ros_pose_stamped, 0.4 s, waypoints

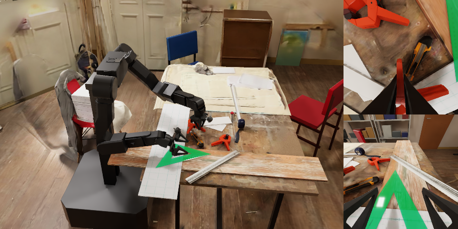R 444 -217 88, 94 3 -35, 3 -100 -2, 99. L 516 0 68, 13 -12 -99, -65 -76 1, 13. Camera 502 -1548 1223, -9 82 -56, 99 11 0
right_pose: {position: {x: 0.4441, y: -0.2172, z: 0.0884}, orientation: {x: -0.822, y: -0.007, z: -0.569, w: 0.015}}
right_gripper: {position: 0.0991}
left_pose: {position: {x: 0.5157, y: -0.0002, z: 0.0685}, orientation: {x: 0.934, y: -0.346, z: 0.079, w: 0.033}}
left_gripper: {position: 0.0132}

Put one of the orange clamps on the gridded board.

right_pose: {position: {x: 0.4451, y: -0.2192, z: 0.0906}, orientation: {x: -0.822, y: -0.007, z: -0.569, w: 0.015}}
left_pose: {position: {x: 0.4226, y: -0.0250, z: 0.0678}, orientation: {x: 0.859, y: -0.505, z: 0.076, w: 0.043}}
left_gripper: {position: 0.0000}
